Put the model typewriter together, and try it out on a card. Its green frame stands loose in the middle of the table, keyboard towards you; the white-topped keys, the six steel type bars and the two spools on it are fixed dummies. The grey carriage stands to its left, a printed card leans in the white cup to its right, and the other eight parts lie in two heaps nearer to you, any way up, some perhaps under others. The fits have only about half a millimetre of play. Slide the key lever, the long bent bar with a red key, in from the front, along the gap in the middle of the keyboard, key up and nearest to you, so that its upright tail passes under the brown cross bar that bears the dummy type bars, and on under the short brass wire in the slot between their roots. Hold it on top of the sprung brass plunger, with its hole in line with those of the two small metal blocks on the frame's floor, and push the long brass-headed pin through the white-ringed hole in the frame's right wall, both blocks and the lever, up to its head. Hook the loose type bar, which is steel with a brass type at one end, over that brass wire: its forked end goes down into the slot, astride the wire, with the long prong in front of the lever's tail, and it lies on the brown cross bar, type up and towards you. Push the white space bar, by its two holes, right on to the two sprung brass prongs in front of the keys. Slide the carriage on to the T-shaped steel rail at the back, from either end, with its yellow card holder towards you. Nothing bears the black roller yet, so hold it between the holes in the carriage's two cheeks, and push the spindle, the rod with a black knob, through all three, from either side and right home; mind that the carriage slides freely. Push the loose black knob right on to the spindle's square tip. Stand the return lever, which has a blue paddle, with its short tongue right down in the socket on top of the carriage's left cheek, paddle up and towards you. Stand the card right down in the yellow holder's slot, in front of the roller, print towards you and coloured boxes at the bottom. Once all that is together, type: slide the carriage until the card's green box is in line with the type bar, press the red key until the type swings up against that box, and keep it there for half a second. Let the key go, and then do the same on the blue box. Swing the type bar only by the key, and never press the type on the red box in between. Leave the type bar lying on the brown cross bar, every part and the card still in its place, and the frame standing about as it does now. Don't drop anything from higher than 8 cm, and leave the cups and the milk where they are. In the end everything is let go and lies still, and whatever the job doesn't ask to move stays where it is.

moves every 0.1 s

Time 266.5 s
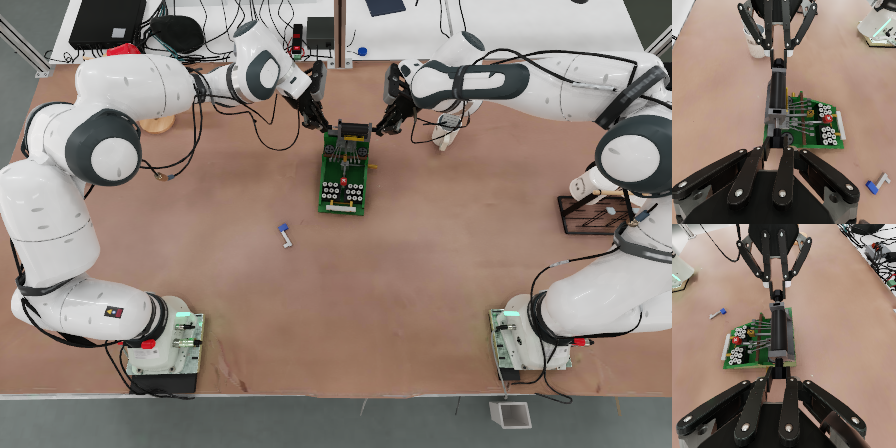C569 R531726416450586496510510599024e624614331 L490726418549586486492489401025e393624337

L503500502
L503501502
L502501502
L502501502
L502501501
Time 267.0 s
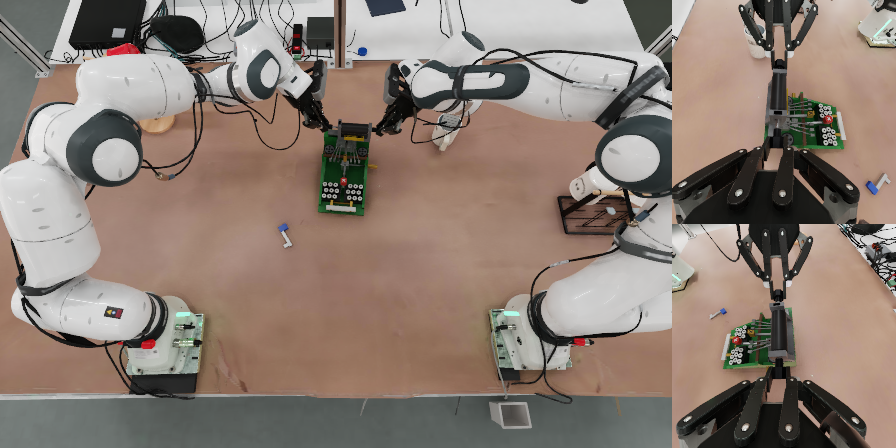C569 R531726415450586496510510599024e624614331 L491725419549586486493489401025e393624337

L502502501
L502502501
L502502501
hold
hold
